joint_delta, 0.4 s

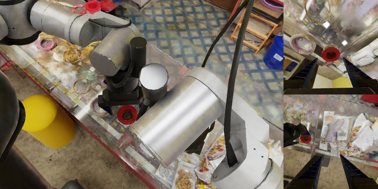R joints -77 -69 49 -133 -86 93 -22, 313 -155 172, 25 7 -97, 26 -97 0, 59. L joints -78 39 -67 -97 84 85 -30, 323 22 50, -7 -7 -99, 71 -71 0, 89. Camera 151 -191 697, 35 30 -89, 65 -76 0

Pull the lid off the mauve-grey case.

R480488525500492479502501 L505614506283421466575501
